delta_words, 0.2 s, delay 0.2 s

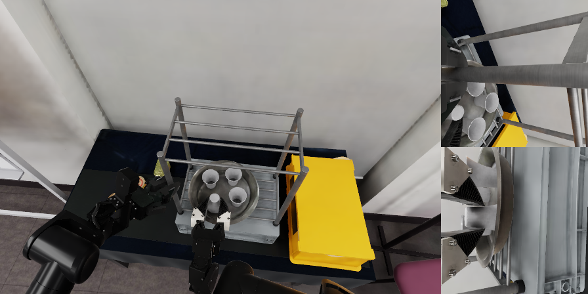R -22 852 363, 9 51 86, -99 0 11, 40. L -149 702 361, 55 47 69, 78 0 -63, 18. Camera 1051, 0 82 58, 100 0 0

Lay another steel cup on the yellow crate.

R left 4 up 20 near 13 tipaway 0 open 25 L right 0 tipaway 0 close 18
